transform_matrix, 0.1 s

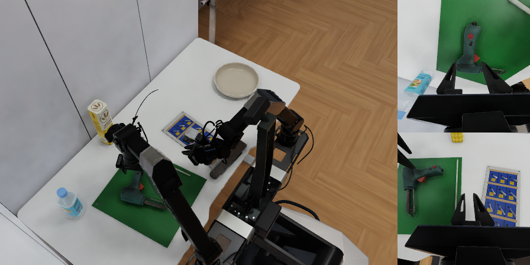R 268 69 101, 80 9 -59, 10 -99 -1, 20. L 373 251 93, 8 5 -100, -89 -45 -9, 57. Camera -158 613 1237, 31 -46 -83, -83 -56 0
right matrix: 0.592 0.103 0.800 0.268 0.055 -0.995 0.088 0.069 0.804 -0.008 -0.594 0.101; gripper: 0.020
left matrix: 0.458 -0.886 0.075 0.373 -0.889 -0.455 0.052 0.251 -0.012 -0.091 -0.996 0.093; gripper: 0.057

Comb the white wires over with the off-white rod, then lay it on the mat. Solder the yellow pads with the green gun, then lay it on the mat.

right matrix: 0.598 0.102 0.795 0.270 0.068 -0.995 0.076 0.062 0.799 0.008 -0.602 0.102
left matrix: 0.451 -0.889 0.082 0.374 -0.892 -0.448 0.049 0.250 -0.006 -0.095 -0.995 0.098; gripper: 0.058
